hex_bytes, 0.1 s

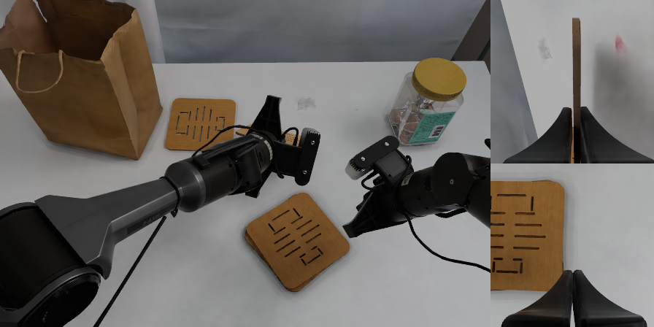R 185 612 302, -27 91 30, 82 6 56, 0. L 41 601 428, 26 70 67, -22 71 -66, 4. Camera 721, -1 84 54, 100 1 0

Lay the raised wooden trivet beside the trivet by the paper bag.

800800800800800800FFF7EE7AA88A83E74D790FFF
